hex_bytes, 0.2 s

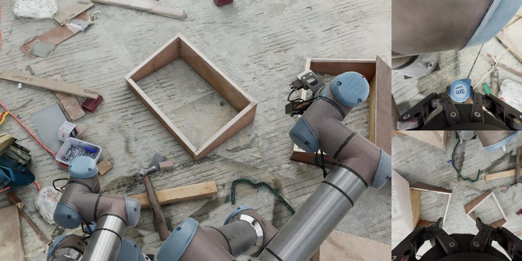R 329 896 661, -2 89 45, -100 -2 0, 88. L -336 1238 442, -5 98 -19, -96 0 29, 54. Camera 1305, 0 83 56, 100 0 0

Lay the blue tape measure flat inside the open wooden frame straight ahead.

80080080080080080000081580079C800800800D5D
